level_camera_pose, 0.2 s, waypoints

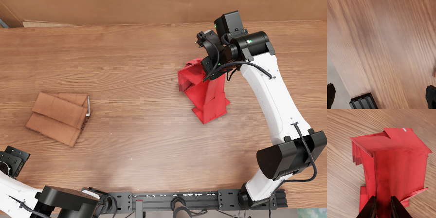R 144 674 376, -20 93 31, 83 0 55, 12. L -455 736 51, -16 99 6, 34 0 94, 90. Camera 906, 0 94 33, 100 0 0
R536669344480593531583500555012 L386684263484599506534500594090

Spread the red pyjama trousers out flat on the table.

R522654343461587532559496581000
